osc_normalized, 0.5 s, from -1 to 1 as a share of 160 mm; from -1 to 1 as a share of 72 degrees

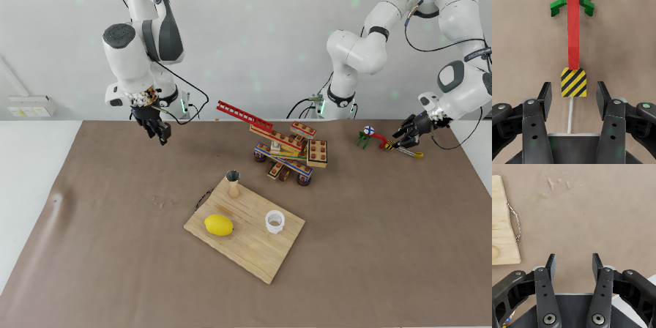R 445 -316 219, -1 0 -100, -60 -80 0, 50. L 323 544 58, -15 -36 -92, -95 32 3, 50. Camera 1043 -50 897, -59 1 -81, 1 100 1

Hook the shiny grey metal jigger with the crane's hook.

[0.000, 0.000, 0.000, 0.000, 0.000, 0.000, -0.14, -0.001, -0.002, -0.002, -0.002, 0.000, -0.003, -0.14]
